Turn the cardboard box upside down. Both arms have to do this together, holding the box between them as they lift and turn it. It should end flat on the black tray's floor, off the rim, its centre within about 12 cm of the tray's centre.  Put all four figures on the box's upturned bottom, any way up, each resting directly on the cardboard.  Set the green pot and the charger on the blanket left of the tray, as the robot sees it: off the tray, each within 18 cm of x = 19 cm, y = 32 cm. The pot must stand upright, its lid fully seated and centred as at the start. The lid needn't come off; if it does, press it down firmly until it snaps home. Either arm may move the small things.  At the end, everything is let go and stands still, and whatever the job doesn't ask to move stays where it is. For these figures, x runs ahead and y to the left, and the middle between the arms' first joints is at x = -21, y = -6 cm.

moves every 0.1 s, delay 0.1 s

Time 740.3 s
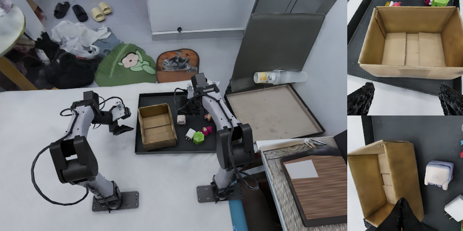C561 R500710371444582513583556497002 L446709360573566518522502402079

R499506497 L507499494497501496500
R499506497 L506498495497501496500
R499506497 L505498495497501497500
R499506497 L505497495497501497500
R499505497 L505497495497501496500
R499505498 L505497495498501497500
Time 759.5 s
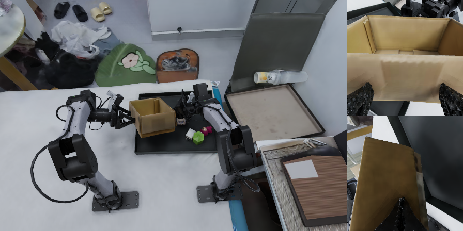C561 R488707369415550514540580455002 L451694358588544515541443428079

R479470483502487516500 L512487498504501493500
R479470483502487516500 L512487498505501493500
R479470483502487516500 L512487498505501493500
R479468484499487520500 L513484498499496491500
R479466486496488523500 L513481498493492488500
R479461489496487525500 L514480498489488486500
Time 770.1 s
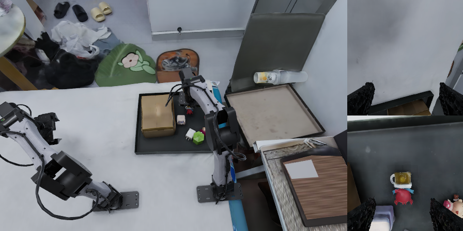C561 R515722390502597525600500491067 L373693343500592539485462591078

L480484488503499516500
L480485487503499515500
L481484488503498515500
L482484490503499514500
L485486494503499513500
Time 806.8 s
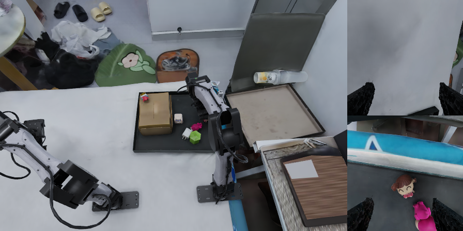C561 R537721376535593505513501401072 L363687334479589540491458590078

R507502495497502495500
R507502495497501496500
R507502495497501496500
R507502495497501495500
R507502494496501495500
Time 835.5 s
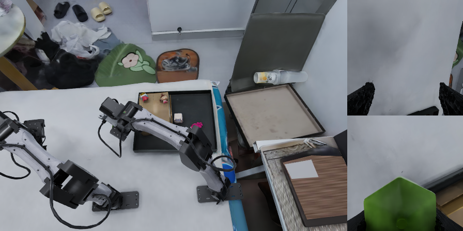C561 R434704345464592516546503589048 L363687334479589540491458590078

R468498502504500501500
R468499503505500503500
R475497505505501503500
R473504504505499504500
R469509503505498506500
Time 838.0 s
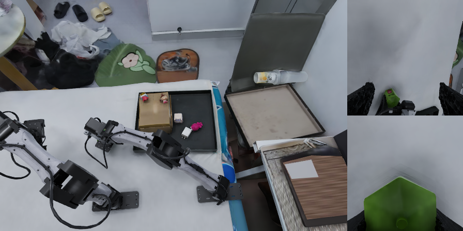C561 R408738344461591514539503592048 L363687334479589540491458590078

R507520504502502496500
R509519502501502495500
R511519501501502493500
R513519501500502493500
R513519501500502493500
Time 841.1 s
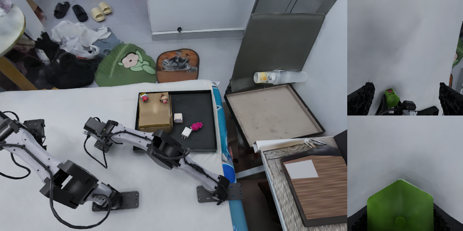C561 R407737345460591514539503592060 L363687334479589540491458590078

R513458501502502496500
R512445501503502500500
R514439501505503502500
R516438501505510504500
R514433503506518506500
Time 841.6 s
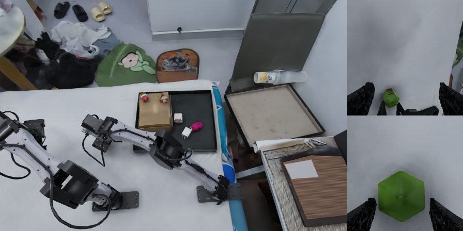C561 R409728344461591514540503592066 L363687334479589540491458590078

R521439504504524504500
R529450505502527500500
R540458511501528497500
R547459518501529496500
R542459519502524497500
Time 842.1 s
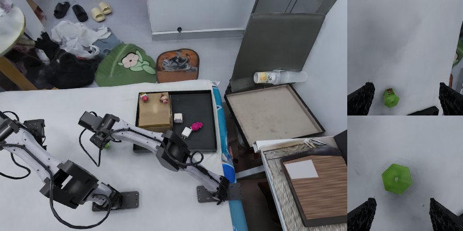C561 R413716344463590523559504581066 L363687334479589540491458590078

R547464515502523496500
R554471515501524494500
R553477513501522493500
R556478515503524497500
R558479518505526500500
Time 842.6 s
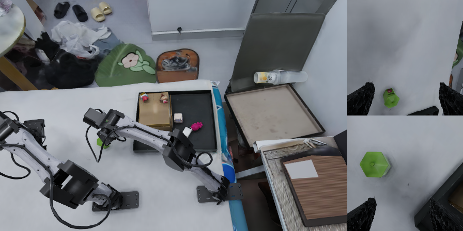C561 R427711345476593527578502563066 L363687334479589540491458590078

R546478517506521502500
R539472521509521505500
R539472522509522506500
R543478518508521504500
R547478519508522503496
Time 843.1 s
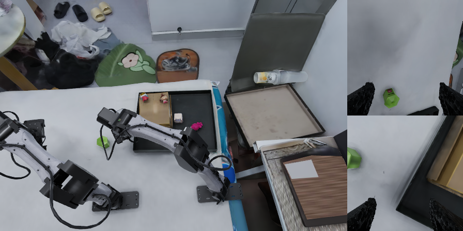C561 R444711347485594531590500544066 L363687334479589540491458590078

R549478519508522503500
R550479517507522502500
R552480515507521501500
R553482513506521499500
R556484511505520498500
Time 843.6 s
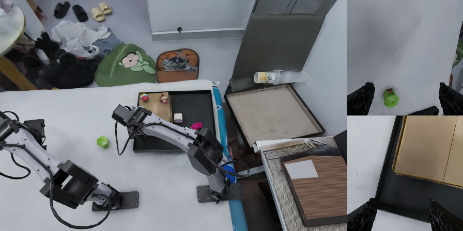C561 R460710350492593535598500522063 L363687334479589540491458590078

R547485510505517498500
R550486508504517496495
R553487506504518495495
R560488505503519495500
R551487504503516495500
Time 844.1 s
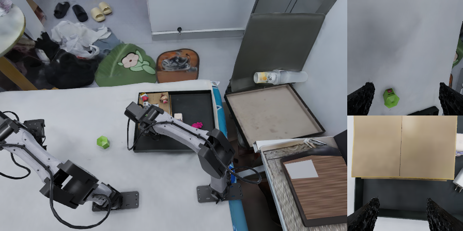C561 R472709352497593536600501505058 L363687334479589540491458590078

R552486503504517495500
R554488503504518495500
R559491502503519494500
R562491504503521494500
R562493503503522494500
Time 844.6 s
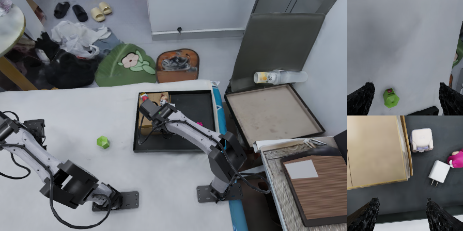C561 R487710353505593536599500486058 L363687334479589540491458590078

R556494501503520494500
R556498503504522495495
R553501505504523496495
R545500505505520496500
R530503507506515496500
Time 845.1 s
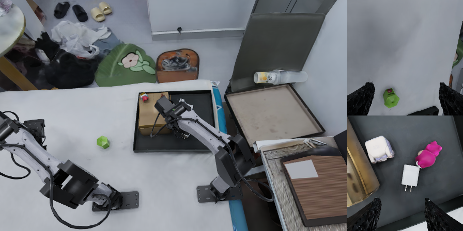C561 R506713354516594531591498459054 L363687334479589540491458590078

R517506507506511497500
R513508507506509497500
R512508508505508496500
R512507508505507496500
R512507506504506495500
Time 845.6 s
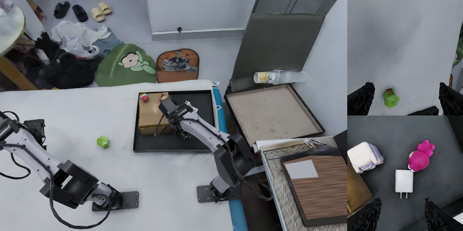C561 R508718355518593531587500450054 L363687334479589540491458590078

R512507504503505494500
R512506503503504494500
R511506503502503494500
R512507502502502494500
R512505503502502494500
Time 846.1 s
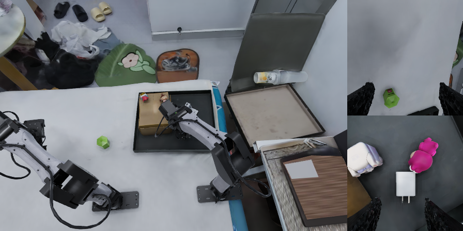C561 R508722356518593532586501448054 L363687334479589540491458590078

R512502502502502494500
R512499503502502494500
R512498502502502494500
R513498502502502493500
R513499501501502493500
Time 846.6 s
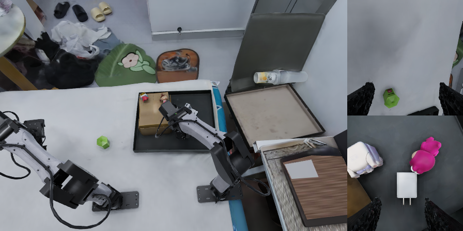C561 R508723356518593533586502448054 L363687334479589540491458590078

R513499501501502493500
R513499501501502493500
R513498501502502493500
R513498501502502493500
R512498501501502494500
R510498500501502495500
R510499500501502495500
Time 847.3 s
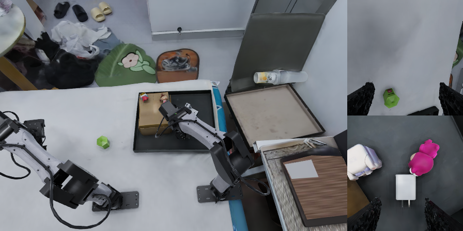C561 R508723357519592533585501448054 L363687334479589540491458590078

R510498501501502495500
R510498501501502495500
R509499500501501496500
R509498501501501496500
R509498500501501496500
R509498500501501496500
R509498500501501496500
R509498500501501496500
R509497500501501496500
R509497501501501496500
R508497501501501496500
R507497501501501496500
R506497500501501497500
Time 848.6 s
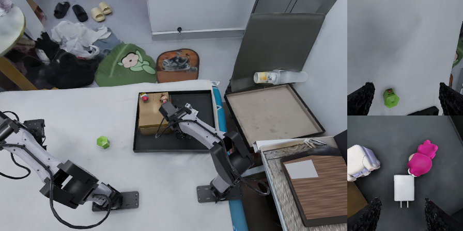C561 R509723356520592533585500448054 L363687334479589540491458590078

R506497501501501497500
R506498501501501497500
R506501503504501495500
R507504504507500493500
R507509506511500491504
R504511508515499490500
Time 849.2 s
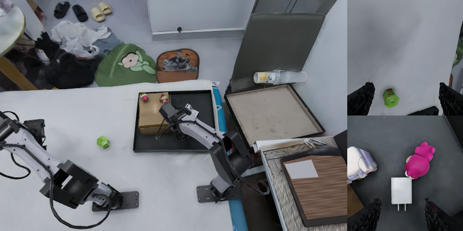C561 R510725356524590535585498448055 L363687334479589540491458590078

R502512511517499490500
R501513513517499490500
R501514512514501493500
R501513511511501496500
R501508510508502498500
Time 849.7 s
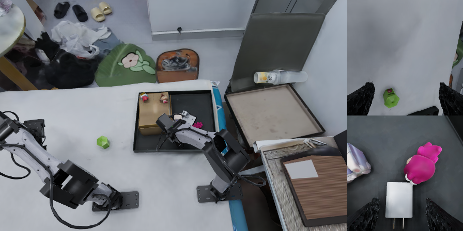C561 R511733357531582547587496451057 L363687334479589540491458590078

R501506508507501498500
R501505506505501498500
R502506504504501498500
R502506503503501498500
R502505503503501498500
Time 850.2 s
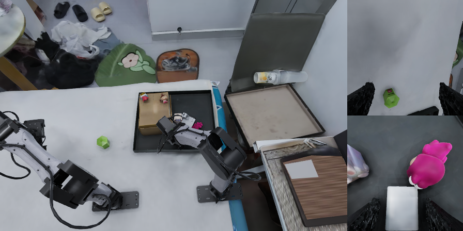C561 R511737358531580550587498450057 L363687334479589540491458590078

R502503502503501498495
R502500502502501497495
R502499502502501497492
R502498502502501497492
R503497501502501497492
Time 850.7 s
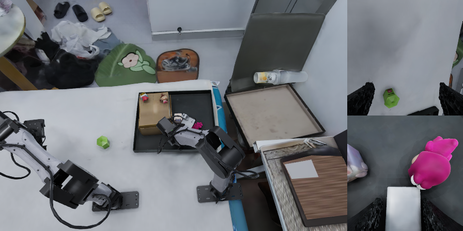C561 R510739359531580551586499450049 L363687334479589540491458590078

R503497501502500497492
R503497501502500497492
R503497501502500497492
R503497501502500497492
R503497501502500497492
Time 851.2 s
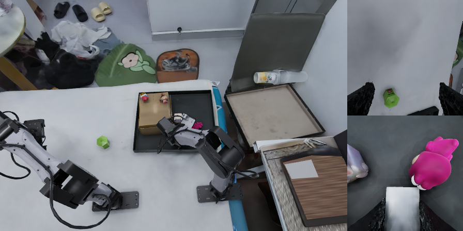C561 R510739359531580551586499450036 L363687334479589540491458590078

R503498501501500497495
R502498501501500498495
R502502500500500499506
R501505500
R501505500
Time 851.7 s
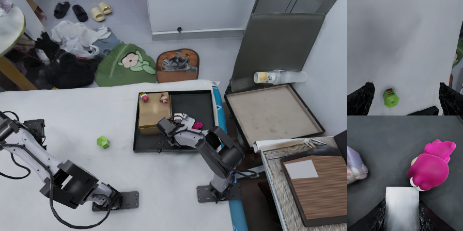C561 R511739359532579552586498449035 L363687334479589540491458590078

R501504500
R501504499
R501504499
R501504499
R501504499
R501504499
R501504499
R501504499
R501504499
R498488494496499502500
R495472490493499504500
R494453490493499504500
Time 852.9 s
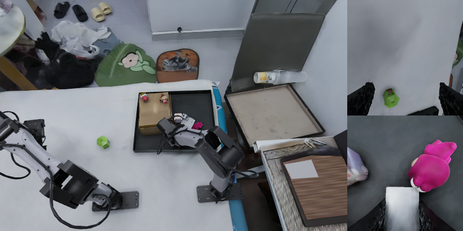C561 R511739360533578553586499449035 L363687334479589540491458590078

R495435492495499505500
R500423495498495504500
R507422493497491501500
R492434493495484498500
R474445494493477496500
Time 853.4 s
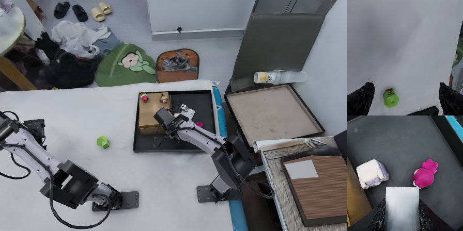C561 R508717360526580553589502454035 L363687334479589540491458590078

R462461497493477496500
R458474497494478497500
R459484498494481497500
R460488499495483498500
R457486502497484500500
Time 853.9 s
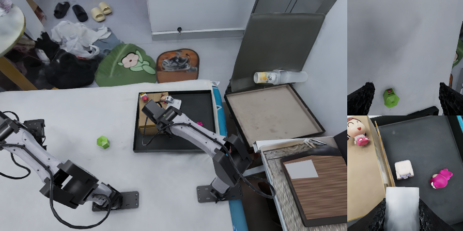C561 R495705361517581556597497474035 L363687334479589540491458590078

R455486503498485501500
R454487505499486502500
R453488506499486502500
R453488507500487503500
R464488504500489503500
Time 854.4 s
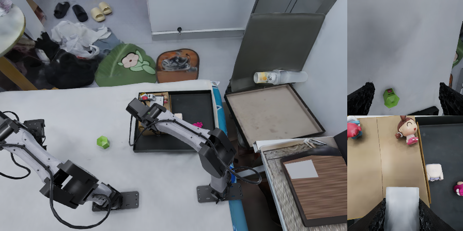C561 R476704364508582557600496492035 L363687334479589540491458590078

R463489503499488502500
R459489503498487502500
R455490504498487502500
R455492502498486501500
R456492501498486501500
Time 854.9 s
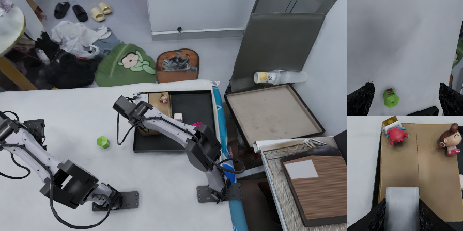C561 R461704367501582557600496504035 L363687334479589540491458590078

R455491502498486501500
R453490503498485501500
R453491502498485501500
R455491501498485501500
R455494501500485503500
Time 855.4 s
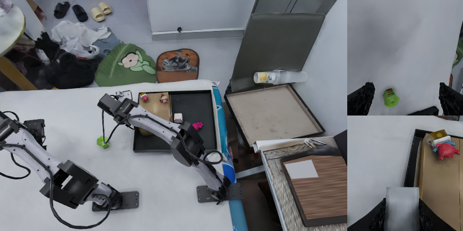C561 R444704371493582557599497517035 L363687334479589540491458590078

R455495501502484506500
R454495502504484508500
R460491504504487509500
R457496505504486511500
R456502505503485511500
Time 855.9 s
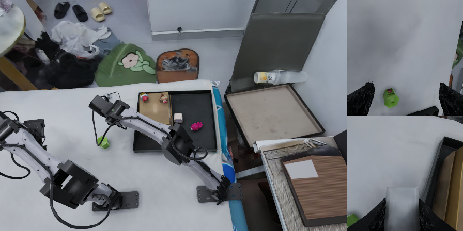C561 R430709372483581556595498532035 L363687334479589540491458590078

R455508505502484510500
R466521504500487506500
R477528503498491503500
R485528504497494502500
R489519504498496502500
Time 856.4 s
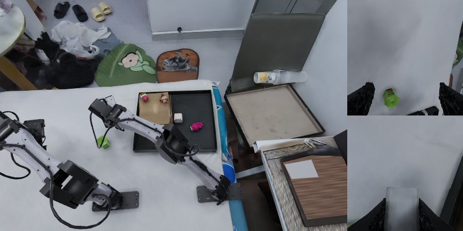C561 R422718373476581553591500542035 L363687334479589540491458590078

R494524507499498502500
R499528509500499502500
R500529511501500503500
R496524509503500504500
R491517510504500506500
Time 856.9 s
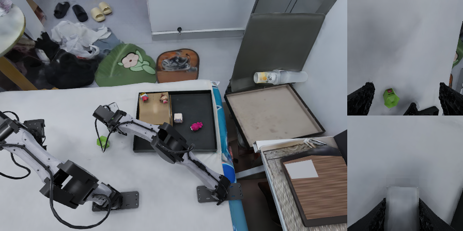C561 R423732372480584550590497543035 L363687334479589540491458590078

R490510510504500506500
R489507508505501505500
R490505506505501505500
R492506505504501503500
R495509504502501502500
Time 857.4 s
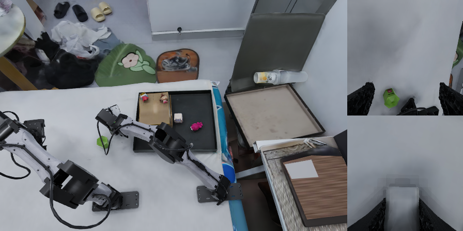C561 R422739374478582553591497542035 L363687334479589540491458590078

R496512502
R497514501
R497517500
R498520498
R499520498
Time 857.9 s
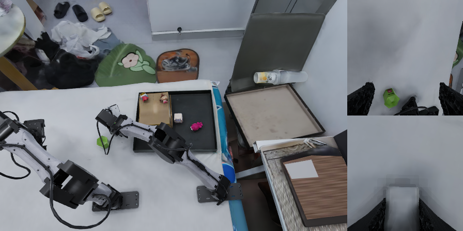C561 R421739375477580556591498541035 L363687334479589540491458590078

R500520497
R501519496497499499500
R502520495497499499500
R502520495496499498500
R503520494495499498500
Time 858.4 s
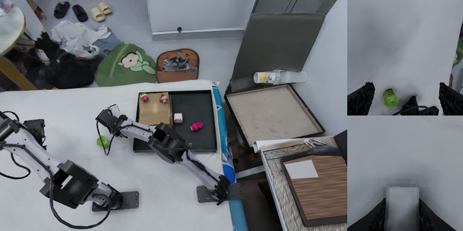C561 R420739376476577558592498540035 L363687334479589540491458590078

R503519494495499498500
R503519494495499498500
R503519494495499498500
R503519494495499498500
R503520494495499498500
R503506494495499498500
R503493494495499498500
R503493494495499498518
R502492494495499498518
R503474494496499499511
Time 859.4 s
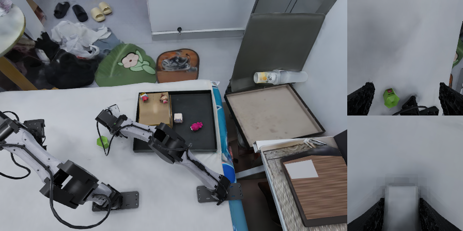C561 R421739376477578558592497540047 L363687334479589540491458590078

R503455494496498500500
R502437495497498501500
R499421497499499504500
R498429499500499505500
R501426499501495508500
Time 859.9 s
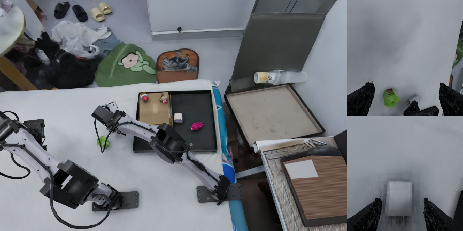C561 R422732375481582555591494540052 L363687334479589540491458590078

R504423498500491510500
R503429498501492510500
R506418500502486510500
R511413501503481508500
R510426501503483506500
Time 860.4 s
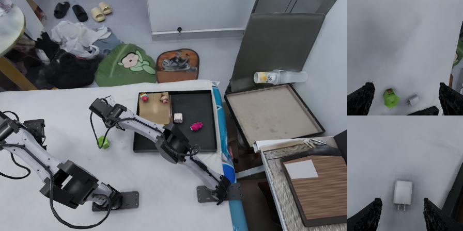C561 R422717373473582551588499548052 L363687334479589540491458590078

R519431500501481504500
R526435497499479502500
R524442495499481502500
R531443499502480505500
R534445499505477509500
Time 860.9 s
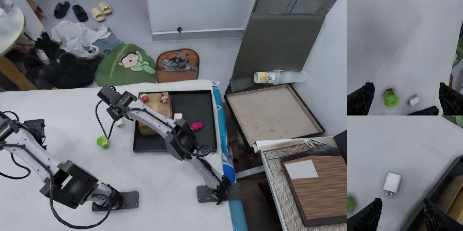C561 R430708375469585542578498562052 L363687334479589540491458590078

R529451498505479510500
R526450503507479512505
R523453504508478513505
R528459499507477511500
R532460498506478510500
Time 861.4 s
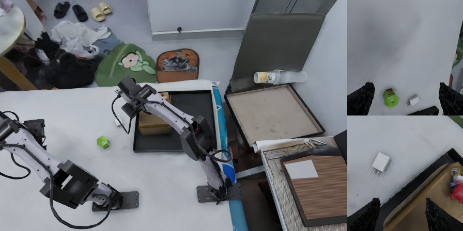C561 R448704375462587531564501577056 L363687334479589540491458590078

R532460496506478510500
R533462493505478509500
R524465491505481509500
R527466490504481508506
R531469487503480508506
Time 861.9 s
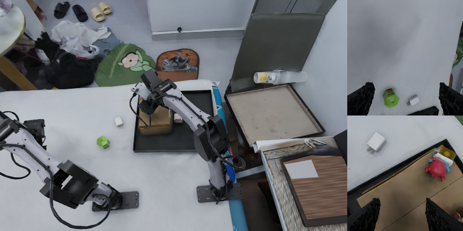C561 R463703376455586523549503587058 L363687334479589540491458590078

R537469487503479508500
R541466489504478508500
R540463490506477509500
R535462489506477509500
R533470488505477509507
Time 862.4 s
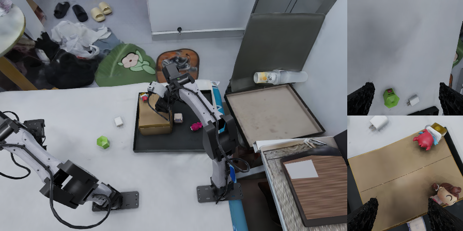C561 R480702377451586513533505594062 L363687334479589540491458590078

R531476489504477509507
R531483491503477509500
R519483491503481508500
R516496490502481508500
R515506488501479509500
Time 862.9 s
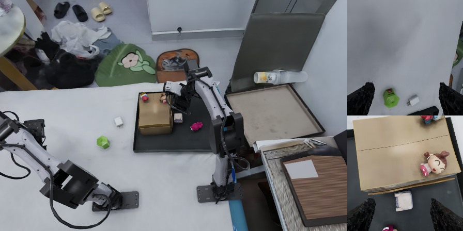C561 R495702378447585504514504599068 L363687334479589540491458590078

R519514488500478509500
R515510489499484509500
R505512491500489507500
R495509494502492507500
R492509499503495506500
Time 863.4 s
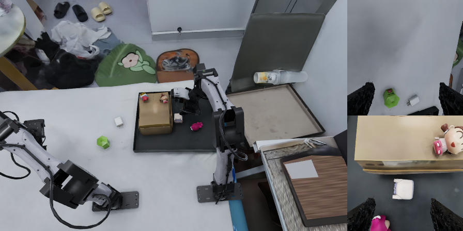C561 R503712376446584494498505600068 L363687334479589540491458590078

R491508504505496506500
R490505506505497506500
R490503504504497505500
R491500503504497504500
R491500501503498504500
